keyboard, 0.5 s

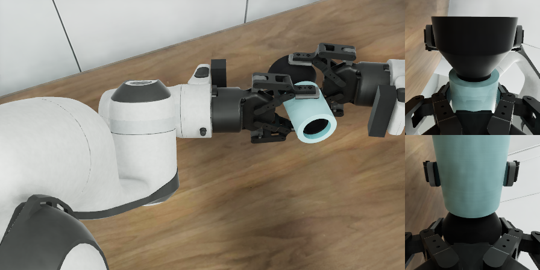R 154 696 467, -99 10 14, -5 -96 28, 79. L 170 674 396, 100 -6 -1, -5 -96 28, 60. Camera 827, 0 89 46, 100 0 0

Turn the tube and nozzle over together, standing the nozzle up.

R> d36 f18 w6 k21 e3 l3 x40 L> d32 r5 w17 k21 e2 l4 x40
